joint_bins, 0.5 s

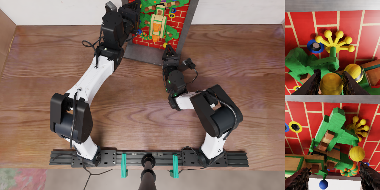R joints 28 111 41 73 24 85, 462 -92 180, 100 5 4, 5 -7 -100, 56. L joints -20 105 85 20 7 -89, 546 43 356, 91 -42 -1, -1 -4 100, 23. Camera 0 21 873, 34 1 -94, 0 -100 -1

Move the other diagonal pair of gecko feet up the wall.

127 129 132 110 121 130 153 128 128 128 128 128 128 34
